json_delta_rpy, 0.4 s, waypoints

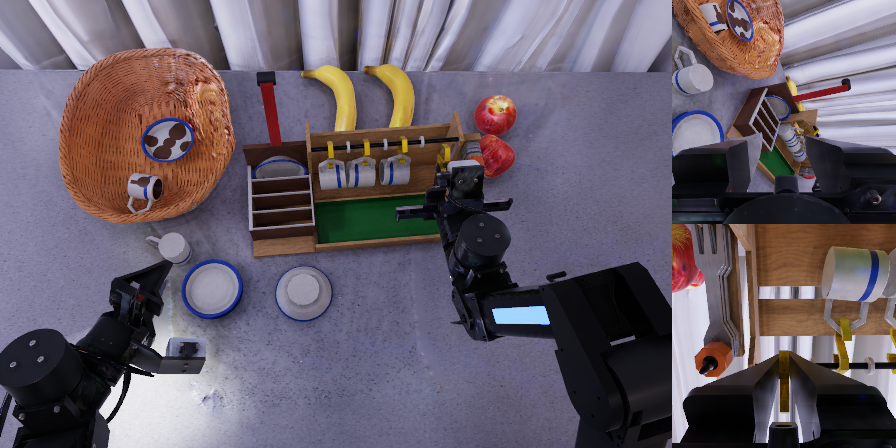R 528 -190 129, 98 1 -18, -1 100 1, 8. L 363 216 201, 85 -37 -36, 22 -37 90, 43. Camera 156 18 804, 40 -5 -92, -9 -100 1

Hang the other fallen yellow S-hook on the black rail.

{"right": {"position": {"x": -0.1, "y": 0.0, "z": -0.5}, "rotation": {"roll": 0.1, "pitch": 0.1, "yaw": 0.0}, "grip": 0.00}, "left": {"position": {"x": -21.7, "y": 75.1, "z": 0.4}, "rotation": {"roll": -9.6, "pitch": 12.2, "yaw": 22.4}}}
